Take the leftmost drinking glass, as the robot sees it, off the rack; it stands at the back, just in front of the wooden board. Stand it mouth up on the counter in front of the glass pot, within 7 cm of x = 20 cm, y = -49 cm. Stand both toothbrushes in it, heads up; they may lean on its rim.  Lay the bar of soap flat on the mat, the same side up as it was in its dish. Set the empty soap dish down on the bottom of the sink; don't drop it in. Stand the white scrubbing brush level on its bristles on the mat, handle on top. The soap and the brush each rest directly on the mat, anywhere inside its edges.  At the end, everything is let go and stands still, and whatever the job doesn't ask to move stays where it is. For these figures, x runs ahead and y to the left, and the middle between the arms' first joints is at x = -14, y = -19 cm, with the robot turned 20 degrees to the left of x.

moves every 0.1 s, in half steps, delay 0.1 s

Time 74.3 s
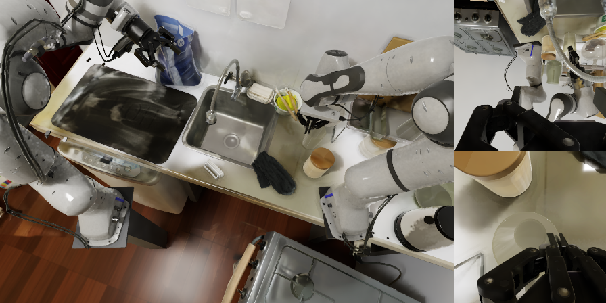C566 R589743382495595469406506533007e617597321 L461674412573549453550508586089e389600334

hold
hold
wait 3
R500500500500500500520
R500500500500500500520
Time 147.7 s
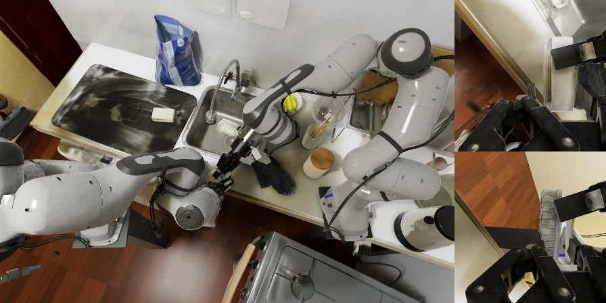C566 R495736331438546436459412477034e622636383 L501737325524584549578453542053e402606278

L501500501500500500460
L500500500500500500462
L500500500500500500469
L500500500500500500469
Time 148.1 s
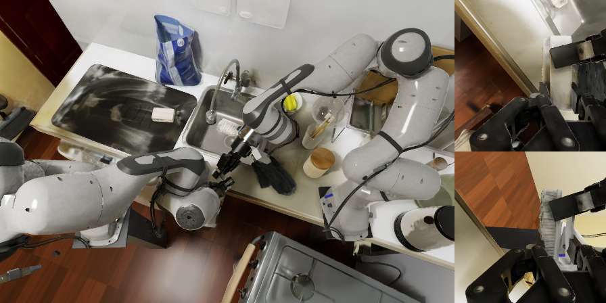C566 R495736331438546437459412477034e622636383 L501736325524584549578453542031e402606278

L500500500500500500469
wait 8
R500500500500498500529
R500500500500498500529
R500500500500498500529
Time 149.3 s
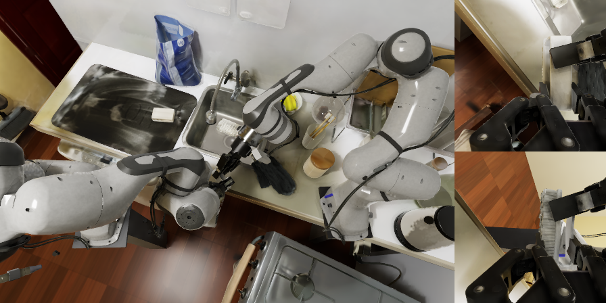C566 R495736331438546436459412477038e622636383 L501736325524584549578453542031e402606278

R501502501500500500521
R501502501500500500512
R503502503
hold
